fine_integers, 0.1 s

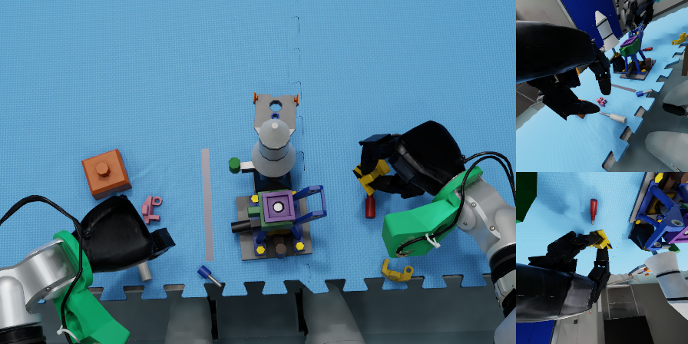R 350 -149 98, 10 46 -88, 75 55 37, 11, tips -2 73 132, -1 91 129, -43 38 56. L 260 181 100, 18 6 -98, -23 97 2, 25, tips 10 -71 132, 9 -99 133, -37 -38 67. Camera 79 29 1040, 29 -2 -96, -7 -100 0
35021,-14884,9752,-12432,-26692,-7233,1114,-174,7261,13204,-99,9085,12926,-4285,3840,5623,26018,18121,9969,-3330,29385,615,2500,1020,-7052,13246,896,-9932,13326,-3749,-3759,6668

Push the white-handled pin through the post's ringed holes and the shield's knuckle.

34147,-15584,11211,-12575,-24590,-8822,0,-175,7253,13206,-106,9110,12936,-4285,3842,5618,24775,17820,7438,-431,29580,890,2218,1031,-7128,13228,912,-9866,13302,-3749,-3759,6664
